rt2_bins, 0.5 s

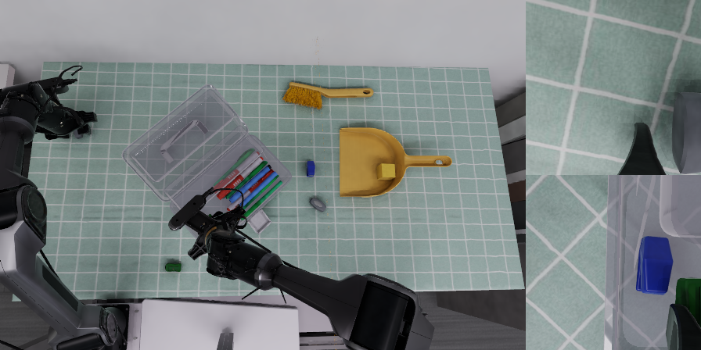R 208 73 58, 28 16 -95, 68 -73 8, 19. L 442 416 18, 7 1 -100, 22 -98 0, 45. Camera 147 12 868, 21 -6 -98, -1 -100 6

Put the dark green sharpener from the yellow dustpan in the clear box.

0 133 133 118 128 128 129 255 128 128 128 127 128 128 137
